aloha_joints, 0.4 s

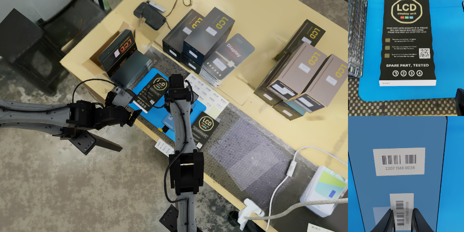R joints 43 139 119 -68 3 43, 354 11 25, 6 -2 -100, -1 -100 2, 18. L joints -47 63 32 -26 -31 -38, 241 177 102, 70 1 -72, 0 -100 -1, 97. Camera 153 -111 924, 19 14 -97, 63 -78 1
[-0.824, 1.102, 0.560, -0.451, -0.541, -0.659, 0.99, 0.759, 2.425, 2.069, -1.181, 0.055, 0.759, 0.18]

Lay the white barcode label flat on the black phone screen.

[-0.824, 1.102, 0.560, -0.450, -0.541, -0.659, 1.00, 0.760, 2.432, 2.072, -1.189, 0.041, 0.757, 0.12]
